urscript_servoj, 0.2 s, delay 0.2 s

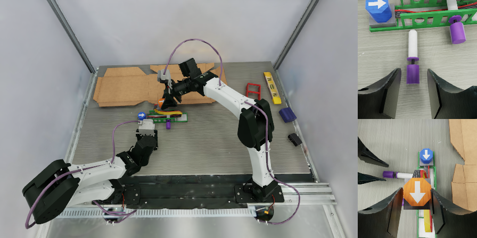R joints 35 123 110 -32 -50 -33, 371 101 172, -8 89 -45, 99 4 -9, 38. L joints -48 66 14 19 -39 -21, 256 168 53, 90 -6 -44, -7 -100 0, 40. Camera -112 24 853, 50 1 -87, -1 -100 -2
servoj([0.6051, 2.1507, 1.9133, -0.5541, -0.8775, -0.5696]) # right
rq_move(151) # right
servoj([-0.8414, 1.1568, 0.2496, 0.3312, -0.6784, -0.3734]) # left
rq_move(145) # left

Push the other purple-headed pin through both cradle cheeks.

servoj([0.6129, 2.1882, 1.9584, -0.4885, -0.8382, -0.5568]) # right
rq_move(255) # right
rq_move(144) # left
